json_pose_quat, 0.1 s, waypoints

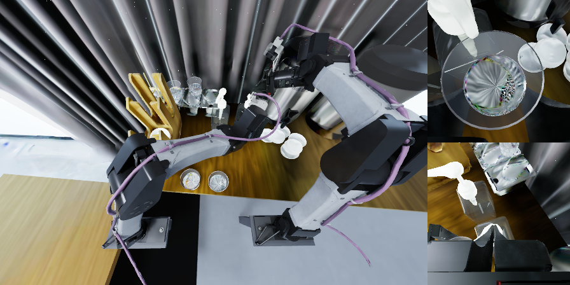R 492 -180 262, 45 79 -41, 86 -51 -4, 0. L 399 -179 141, 77 -46 -44, -50 -86 2, 71. Camera 54 -10 586, 51 -1 -86, -1 -100 0
{"right": {"position": [0.492, -0.180, 0.262], "rotation": [0.283, -0.737, -0.404, -0.463], "gripper": 0.000}, "left": {"position": [0.399, -0.179, 0.141], "rotation": [0.147, 0.822, -0.217, 0.506], "gripper": 0.071}}

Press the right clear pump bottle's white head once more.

{"right": {"position": [0.486, -0.178, 0.302], "rotation": [0.279, -0.722, -0.412, -0.481]}, "left": {"rotation": [0.148, 0.819, -0.220, 0.509], "gripper": 0.052}}
